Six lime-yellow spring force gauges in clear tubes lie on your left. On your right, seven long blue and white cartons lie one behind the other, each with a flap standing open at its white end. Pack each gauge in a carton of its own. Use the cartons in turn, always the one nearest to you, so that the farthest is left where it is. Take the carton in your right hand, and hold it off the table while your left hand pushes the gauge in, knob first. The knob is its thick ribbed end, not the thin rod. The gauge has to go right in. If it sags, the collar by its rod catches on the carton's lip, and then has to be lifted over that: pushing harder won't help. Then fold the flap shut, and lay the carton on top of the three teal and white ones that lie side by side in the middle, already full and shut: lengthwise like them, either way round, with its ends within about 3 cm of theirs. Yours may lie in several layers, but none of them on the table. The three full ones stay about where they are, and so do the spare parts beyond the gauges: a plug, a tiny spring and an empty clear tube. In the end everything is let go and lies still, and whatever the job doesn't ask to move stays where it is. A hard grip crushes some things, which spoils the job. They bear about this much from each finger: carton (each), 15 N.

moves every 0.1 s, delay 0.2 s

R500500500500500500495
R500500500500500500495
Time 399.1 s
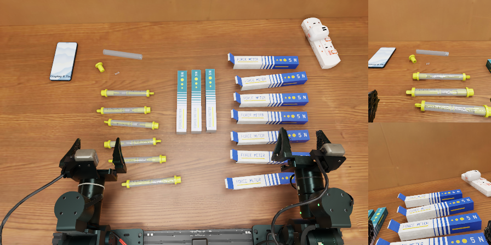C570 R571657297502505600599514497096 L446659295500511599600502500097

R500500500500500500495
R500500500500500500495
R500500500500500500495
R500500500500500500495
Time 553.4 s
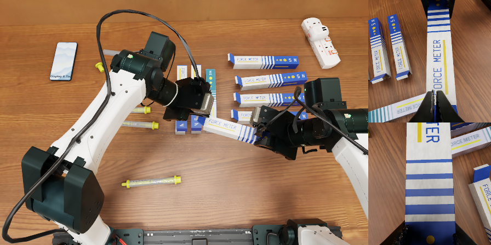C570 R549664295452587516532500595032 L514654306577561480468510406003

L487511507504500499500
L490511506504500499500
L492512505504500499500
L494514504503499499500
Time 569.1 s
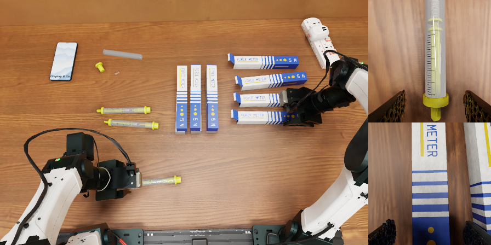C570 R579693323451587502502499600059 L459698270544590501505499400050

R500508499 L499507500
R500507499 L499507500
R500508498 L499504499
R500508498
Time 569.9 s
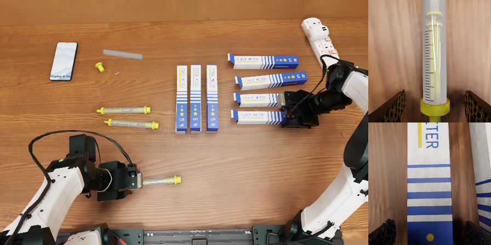C570 R579698323451587502502499600056 L459701269544590500505498400040

R500505498499500500495 L499499501501500500492
R500503498499500499495 L499499501500499500492
R500501499500500499495
R500500499500500499495
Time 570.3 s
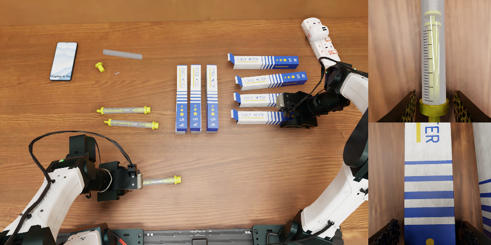C570 R579699323450587502502499600050 L459701269544590501504498400029

R500500499499500499495
R500500499499500499495
R501499500500500499495
R501499500500500499495
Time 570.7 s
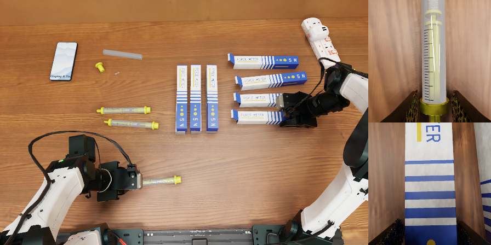C570 R579699323451587502502499600044 L459701269544590501505498400029

R500499500500500499495
R501499500500500499495
R501499500
R501499500
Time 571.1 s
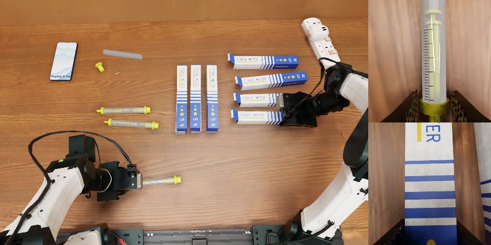C570 R579699323451587502502499600037 L459701270544590501505498400029

R500499500
hold
R500499500500500500495 L500499502501500500472
R500499500500500500495 L500499501501500500472
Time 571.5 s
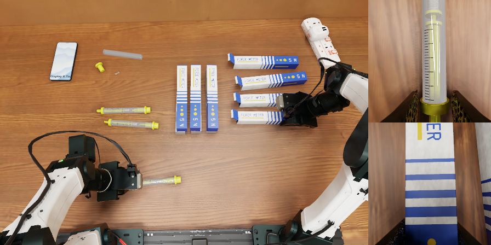C570 R579699322451587502502499600036 L459701270544590501505498400025

R500499500500500500495 L500499501500500500480
L500500501500500500481
L500500501500500500481
hold
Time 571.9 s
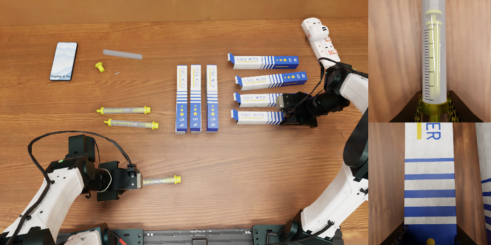C570 R580699322451587502502499600032 L459700270544590501505499400021

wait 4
R500493500500500500495 L500494500
R500487500500500500508 L500488500
R501471502 L500473503501501500490
R502456507504500499500 L500460506503501501490
R500442510507502498500 L500451517508503502490
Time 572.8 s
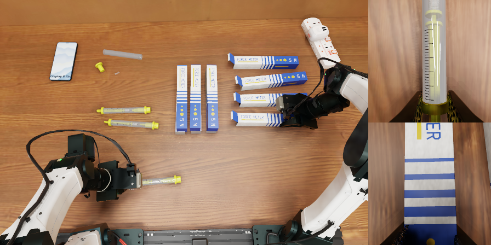C570 R578698319449586496502506600032 L459697269545590499505497400021

R498437510509504498500 L501449524511505503490
R491437502507506499500 L502448532511507504490
R484438497506507499500 L503448535510508505490
R480449495505506500500 L502455534509507505490
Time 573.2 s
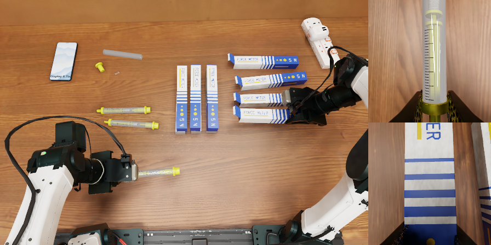C570 R578681318451587499505504600032 L459680277543590506502506400021

R479459497505505500500 L501464529507506505490
R479469495504505501500 L501469524505505504490
R484479497502504502500 L500481516503504504490
R482487493501505503500 L500480517504505504490
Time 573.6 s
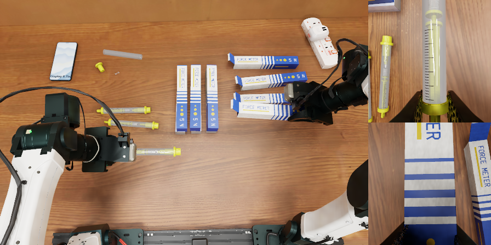C570 R573668315453588505510500599032 L459665288541590513497516401021

R480493490500505503500 L501477518504505504490
R477494488501505503500 L502470525506506504490
R474493487502505503500 L502473529508507505490
R473494485502506503500 L502479533509508505490
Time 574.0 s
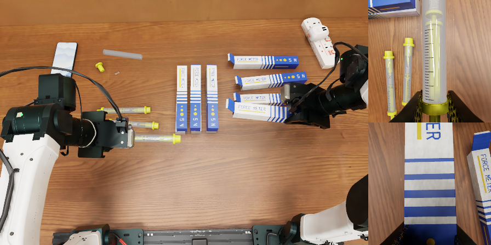C570 R569666311453588506514501599032 L460656296540590517494521402021

R477495488501505503500 L502489523506507504490
R477495487500506503500 L502496522506507504490
R475497486501507503500 L502499525508507505490
R471497483501507503500 L505503523507507505490
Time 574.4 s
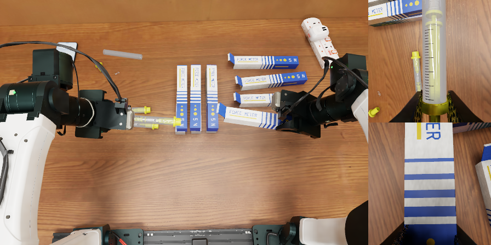C570 R563665306454588509519500598032 L460650305540589522490528405021

R473495483500507503500 L507506516504506505490
R478496487499507503500 L507506509502505505490
R482498490499506503500 L509507507501503505490
R485499492499506503500 L509507505500502505490
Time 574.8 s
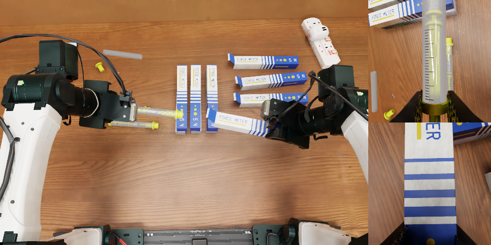C570 R555664299453588513525499597032 L462652311539589525484533407021

R487498493500505502500 L509508504498501505490
R488498495500504502500 L508509503497499504490
R490498496501503501500 L506507504498499504490
R492499497 L506505503499499504490
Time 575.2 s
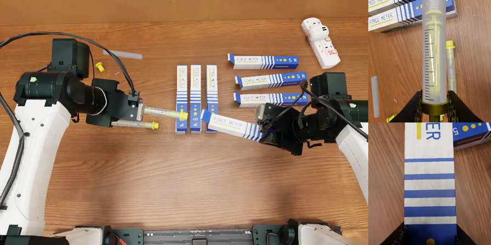C570 R552664297453587514529500596032 L465654312537590523482531407021

R493499497501502501500 L506505504499499504490
R493499498501502501500 L507506504499499504490
R494499499 L504505504499499503490
R495499500 L502503503
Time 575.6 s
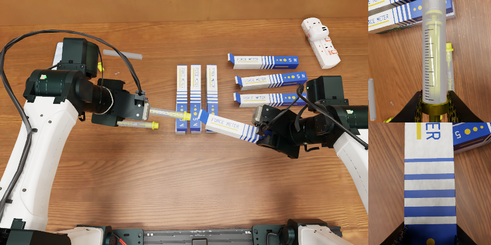C570 R550664295453587515531501595032 L467655312535591522482529406021

R496500500 L500501502
R496500500 L501500502
R497499500 L501500502
R497499501 L501500502
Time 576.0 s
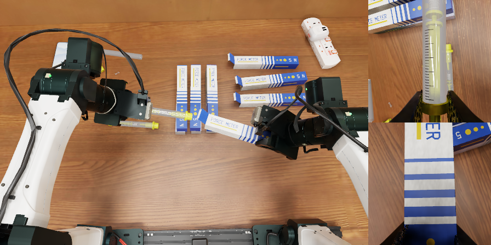C570 R550664295453587515532501595032 L467656313535591521482529406021

R497499501
R498500500
hold
hold
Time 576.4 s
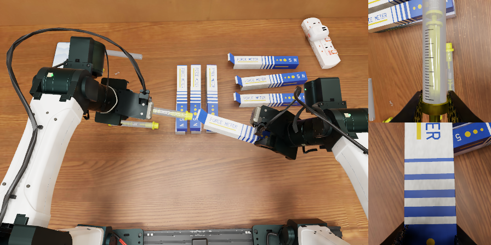C570 R549664295453587516532500595032 L467656313533592521482529406021

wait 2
L503501499
L506501498500500501490
L507502497499500502490
L507502496
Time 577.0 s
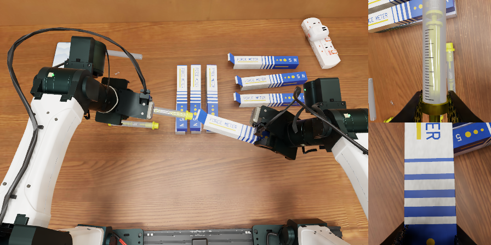C570 R549664295453587516532500595032 L468656313533592522481529406021

L506502496499499502490
L506502496499498502490
L506502496498498502490
L506502496498498502490
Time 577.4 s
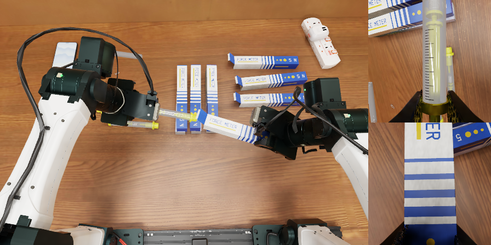C570 R549664295453587516532500595032 L471656312531593521480528406021

L506502496
L505502496
L505501496
L505502496498498501490
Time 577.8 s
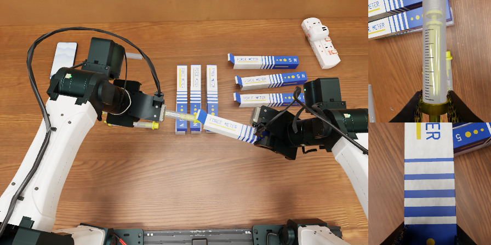C570 R549664295453587516532500595032 L474656311530593521480527406021

L505501495
L505501496
L505501496
L505502496498497501490
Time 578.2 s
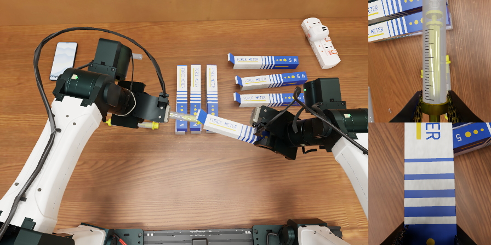C570 R549664295453587516532500595032 L476657311529593520481526405021

L504502496498495503490
L503503496498494503490
L502502496499493503490
L502502496499494503490
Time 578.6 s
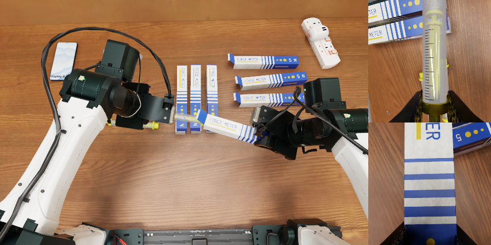C570 R549664295453587516532500595032 L479657310527594520483525405021

L504502495499495502490
L503502496499496501490
L504501495499497501490
L504501495
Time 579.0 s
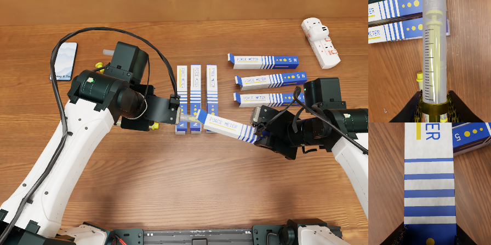C570 R549664296453587516533500595032 L481657309525595520485524404021

L505501495498498500490
L502501496
L500501497
L499501498
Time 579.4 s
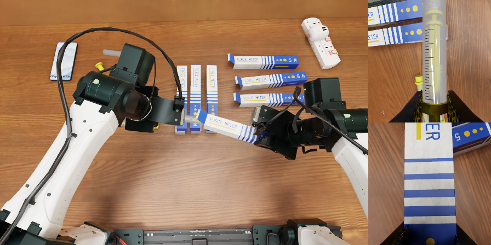C570 R549664296453587516533500595032 L483657308525595520486524404021

L499501498
L499501498
L499501498
hold
hold
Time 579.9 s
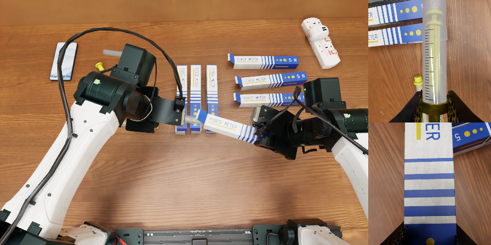C570 R549664295453587516533500595032 L483657308525595519487523404021

hold
L504504505500505498508
L510507510501511495500
L518511510499514491500
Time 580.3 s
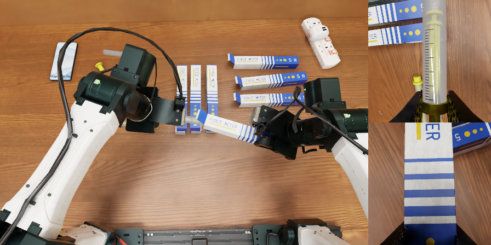C570 R549664295453587516532500595032 L483658308525595519486523404021

L525512507498516488500
L530510504498515486500
L534508503498515486500
L537507499498514487500
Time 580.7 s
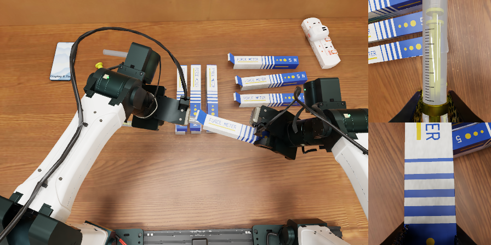C570 R549664295452586516531500595032 L489662310533593514478522405021

L539506497498512488500
L534502495499510490500
L527500495499507492500
L518499496500505494500
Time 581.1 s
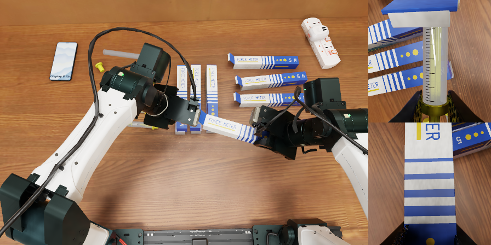C570 R549664295452586516531500595032 L498665310543590508470522407021

L512499497500503496500
L507499498499502496523
L505500498498502495523
L500500500496503490512
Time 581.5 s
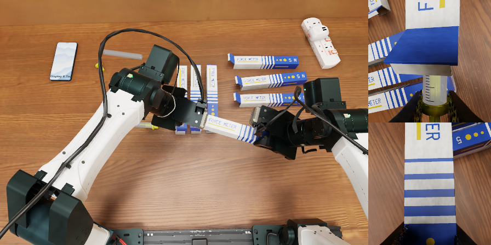C570 R549664295452586516531500595032 L501665310545589507469523408031

L496502501494504486500
L491504502492505483500
L490505500492506481500
L492505497492507479500
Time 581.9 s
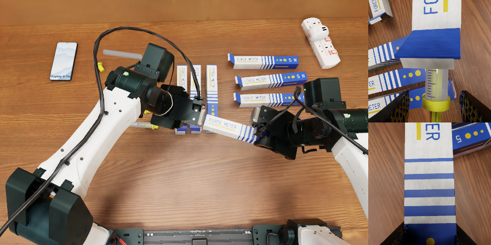C570 R549664295452586516532500595032 L500665311554584503472522407043

L494505494491507478500
L494506492490507478500
L495505492491506478500
L494504493492506477495
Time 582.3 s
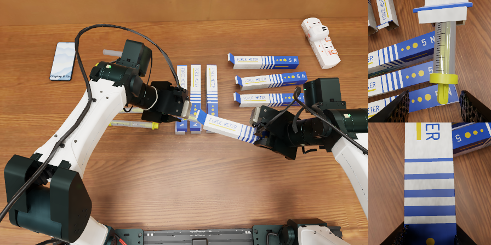C570 R549664295453587516532500595032 L497666313569573496473520406043

L494502494492505476495
L494501495493505476500
L494499498495504476500
L497495501499503481500
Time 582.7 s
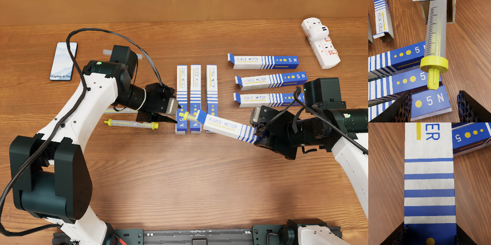C570 R549664295453587516532500595032 L495668311581557485474513404039

L498492505503502483500
L500491505503502484500
L502493504504502488500
L504496503506502491500
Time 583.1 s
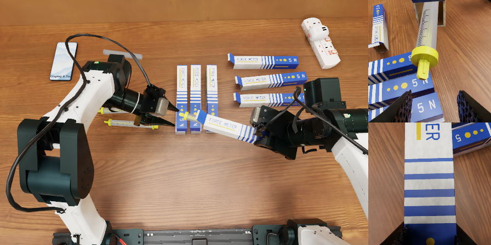C570 R549664295453587516532500595032 L494668310588543480473511404039

L506494502506502494500
L506495501505502495500
L504496501504502496500
L504496501504502496500
